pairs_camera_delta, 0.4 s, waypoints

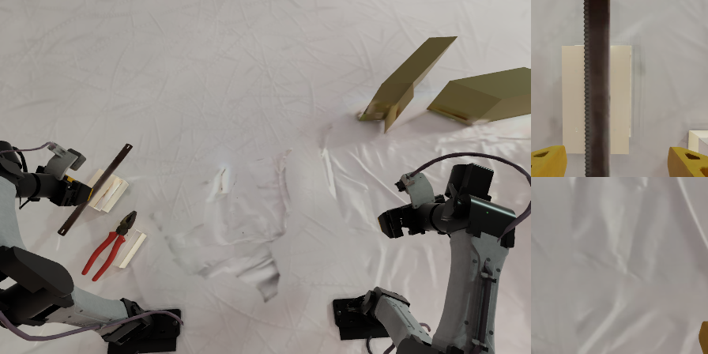R 338 92 704, -10 9 99, 95 -28 13, 93. L -503 25 780, 20 4 98, 89 40 -20, 54. Camera 886, 0 -39 -92

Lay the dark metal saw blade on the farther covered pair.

R: position x=+0 y=+0 z=+0 rotation rx=+0.3 ry=-0.1 rz=+0.1 grip=+1 | L: position x=+20 y=+39 z=-82 rotation rx=+2.3 ry=+0.3 rz=+0.4 grip=+39
